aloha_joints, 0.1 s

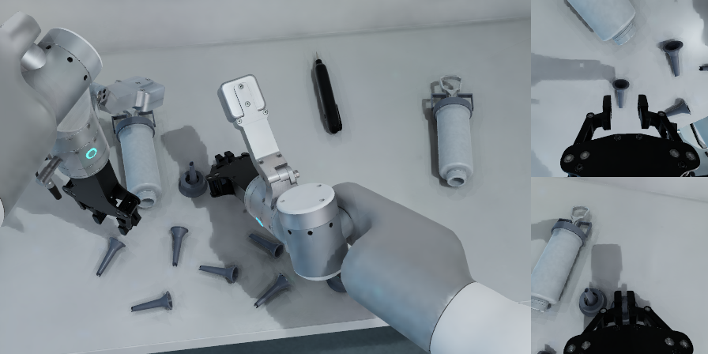R joints 63 -2 -79 -39 73 16 -18, 693 74 47, 78 35 -52, 40 -91 0, 6. L joints -92 15 116 -34 -73 68 -39, 600 212 68, 8 -5 -100, -49 -87 0, 28. Camera 110 57 802, 59 -4 -81, -6 -100 0
[-1.601, 0.257, 2.028, -0.592, -1.267, 1.181, -0.684, 0.40, 1.104, -0.041, -1.382, -0.683, 1.275, 0.285, -0.307, 0.08]

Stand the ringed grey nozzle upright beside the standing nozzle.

[-1.604, 0.258, 2.029, -0.593, -1.266, 1.182, -0.682, 0.39, 1.102, -0.043, -1.384, -0.680, 1.273, 0.283, -0.304, 0.00]
